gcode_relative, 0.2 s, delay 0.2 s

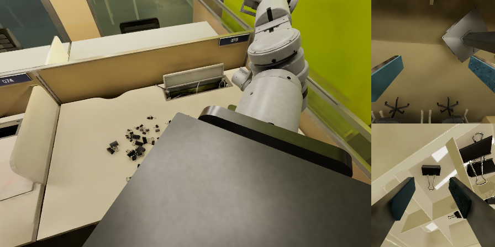R 36 -633 82, 0 1 -100, 100 1 0, 49. L 414 411 400, -4 -5 -100, -66 -74 6, 94. Base. Head -63 52. Camera 28 -58 861, 29 -53 -80, -89 -46 -2

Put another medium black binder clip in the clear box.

T1 G91 G1 X3.6 Y1.8 Z11.3 A0.0 B0.0 C0.0 S60.3
